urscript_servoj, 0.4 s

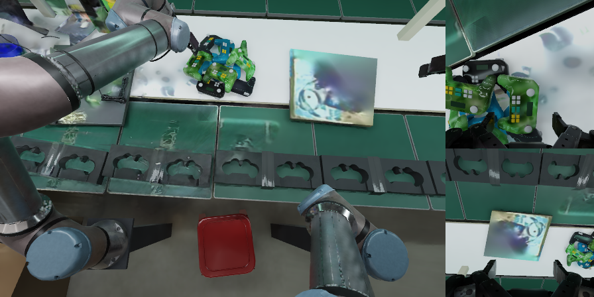R joints 44 -127 111 -95 -69 -40, 377 -463 425, 49 0 -87, 1 100 1, 88. L joints 65 -56 78 -125 -103 -2, 717 145 140, 10 -29 -95, 41 88 -22, 88. Camera 85 0 757, 33 0 -94, 0 -100 0
servoj([0.7717, -2.2089, 1.9346, -1.6613, -1.2123, -0.7059]) # right
rq_move(0) # right
servoj([1.1274, -0.9695, 1.3659, -2.1807, -1.7900, -0.0417]) # left
rq_move(0) # left

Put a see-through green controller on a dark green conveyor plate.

servoj([1.1195, -0.9051, 1.3315, -2.1935, -1.8074, -0.0260]) # left
